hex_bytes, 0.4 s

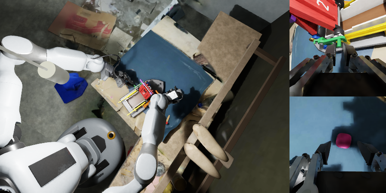R 238 1060 155, 52 81 26, 44 0 -90, 60. L -73 1014 214, 73 60 -33, -68 56 -48, 17. Camera 1087, 0 99 13, 100 0 0

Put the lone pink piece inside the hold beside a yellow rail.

7E28038807FA7FC805641800800800800800800D3F
